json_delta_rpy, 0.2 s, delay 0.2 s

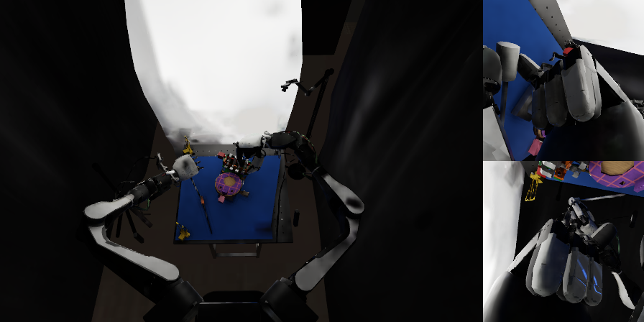R 452 -42 209, -67 56 -48, -68 -72 11, 26, tips 47 100 66, 49 48 71, 27 75 4, 40 74 -11, 54 71 -26. L 518 215 79, 14 -18 -97, 44 -87 22, 18, tips 31 -96 70, 28 -54 72, 13 -73 13, 26 -76 -3, 41 -77 -15. Camera -139 -24 1206, 53 0 -85, 0 -100 0

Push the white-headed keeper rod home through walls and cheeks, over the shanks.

{"right": {"position": {"x": 0.2, "y": -0.2, "z": 0.0}, "grip": 0.32}, "left": {"position": {"x": 20.2, "y": 2.9, "z": 5.3}, "rotation": {"roll": -3.4, "pitch": -2.1, "yaw": 6.3}, "grip": 0.00}}
